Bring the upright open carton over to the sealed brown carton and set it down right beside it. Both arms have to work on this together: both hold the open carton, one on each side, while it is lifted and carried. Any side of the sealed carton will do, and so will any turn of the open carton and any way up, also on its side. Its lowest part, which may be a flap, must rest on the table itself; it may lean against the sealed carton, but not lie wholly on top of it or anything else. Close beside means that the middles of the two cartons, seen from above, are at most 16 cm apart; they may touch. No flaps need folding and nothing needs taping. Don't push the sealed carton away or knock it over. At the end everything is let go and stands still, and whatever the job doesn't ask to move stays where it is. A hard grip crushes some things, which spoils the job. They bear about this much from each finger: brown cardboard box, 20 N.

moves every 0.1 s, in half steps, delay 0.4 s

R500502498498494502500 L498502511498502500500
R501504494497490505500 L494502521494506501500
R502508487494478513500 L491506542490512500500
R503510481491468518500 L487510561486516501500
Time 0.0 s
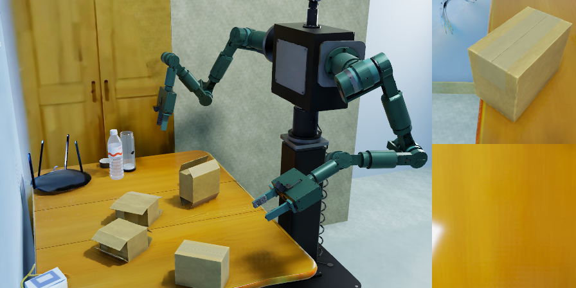C520 R438679795479597490469503595080e489656835 L534677584415540466463501593080e665652635

R507516474490456524500 L483514586480522500500
R510520466487446531500 L483518607476528500500e511484524
R519522460486440533500 L481520617474532501500e509486525
R524522455486438535500e576504584 L480522624469534500500
R529522450486438535500e571496578 L478520626471532499500
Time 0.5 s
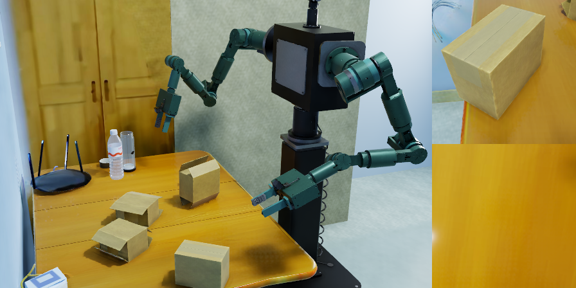C520 R438681791470593480448502586080e496658842 L533679595412537471473510596080e666650640

R535522447486438535500 L478520626473532499500
R541522444486438535500 L478522626474534501500
R544520441486438533500 L480522626472534501500
R550520438486438533500 L480520624472532501500
R553518435484438533500 L478520626472534501500
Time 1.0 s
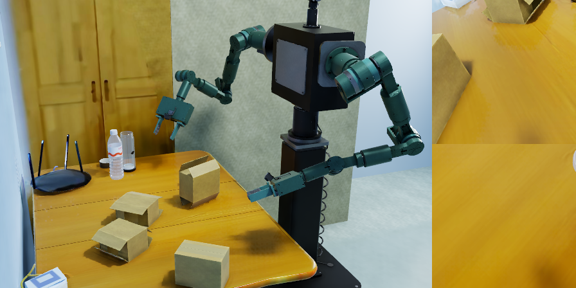C520 R443686778462576448411483542080e514660861 L528686627406533489502535593080e666647649

R559518432484438533500 L478520626472534501500
R560518430486438533500 L478520626472532501500
R564516429486440533500 L480520622471532499500
R564516429486440533500 L481520619473532499500e447554434
R558514437488452525500 L481516597478526502500
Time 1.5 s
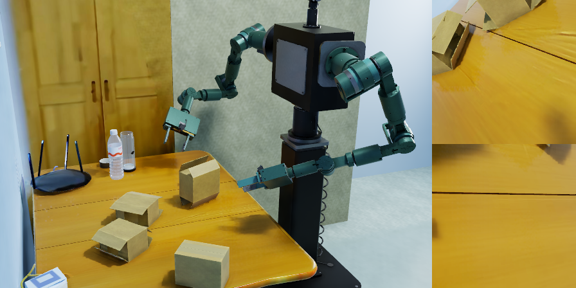C520 R457692761481557420413453487080e520657870 L523692662406534510529558576080e662648654

R547506445489466516500 L480510577482520503500
R537500457494482509500 L474504556490510502500e444532474
R528496464 L470498538e445530478
R522496474 L474496523
R515496481 L479496518
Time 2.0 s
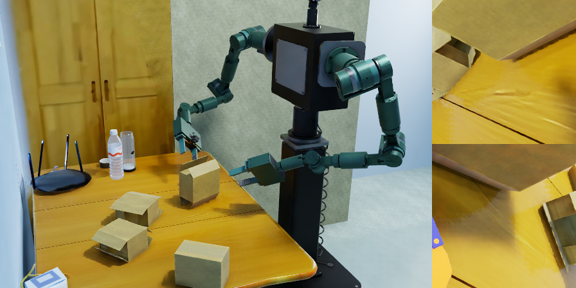C520 R473698746509548412445429456080e514659862 L519698690411539526547572552080e652657647

R506496489 L488498510e479510488
R501496496 L494498503e487508482
R498496498
R500496498
R500496498
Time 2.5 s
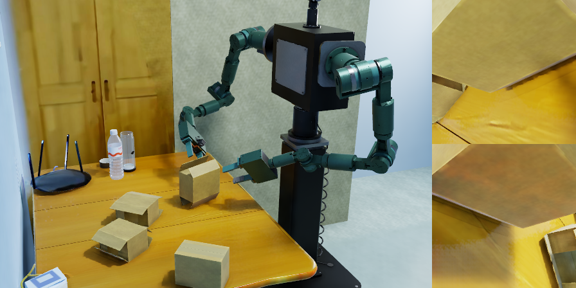C520 R480699738514546412452426453080e515662856 L513698700412540528548574547080e641662645

hold
hold
hold
hold
R497504494500500500460 L496504499500500500460
R496508489500498500460 L490508500500500500460
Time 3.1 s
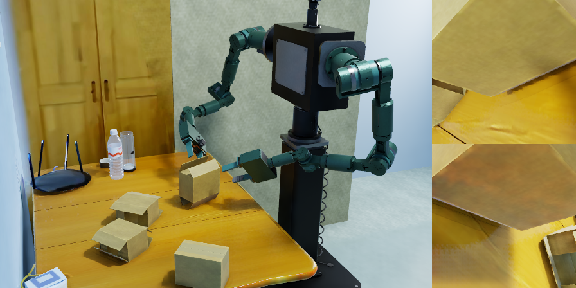C520 R481698737514546412452426453080e515662856 L512698700412539528548574547080e639663644

R493518473500498500460 L474518501500500500464e462516481
R490524459500498500471 L462526503500498500475e445520478
R501518459500498500482 L463518509498498500487
R512510465500500500493 L466510516
R516504475 L473504519
R515500481 L481498518e461508487
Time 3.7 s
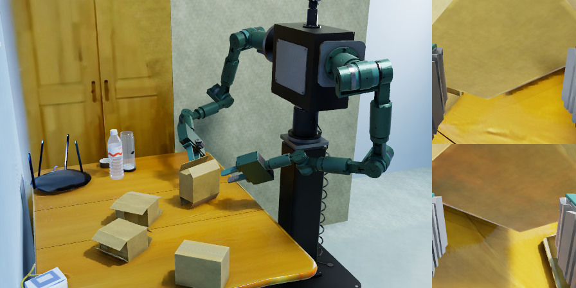C520 R479701733515546412452426453042e514663852 L509702701412540528548574547044e634665642

R512500486 L488498512e463510476
R510500490 L489500508
R509496492 L491496508
R507492493 L493492507
R503484495 L496486503e481504483
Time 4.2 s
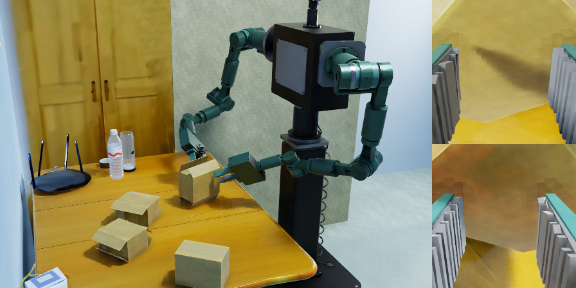C520 R482704726516546412452426453031e515665845 L502703705412539527548574547036e624667642

R502478498 L498478502e479506475
R502468491 L497468494
R501458486 L496458489
R499468486 L496468491
R500482488 L497484492e484504477
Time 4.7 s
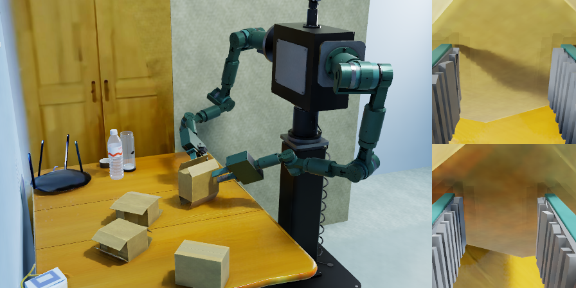C520 R482702725514547413452426453031e515665844 L500702705412540525548574547036e620668639

R503490493 L497492496e484504479
R504496497
R504498497
R504498497
R504498499
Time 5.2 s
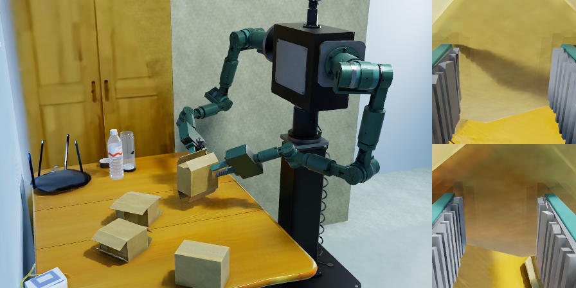C520 R481695722514547413452426453031e512665843 L499695702412540526548574547036e618669635

R504498499 L501498504
R504498499 L501498504
R504498499
R506498499
R506498499
R504498499
R504498499
R504498497
R505494493 L502496498
R508490488 L502490491
R509482472 L506482477
R511474459 L508476464
R514468443498500502500 L511472447498498500500e505502452
R518466430 L514470434e510500443
R521466415501502504500 L516470420498498500500
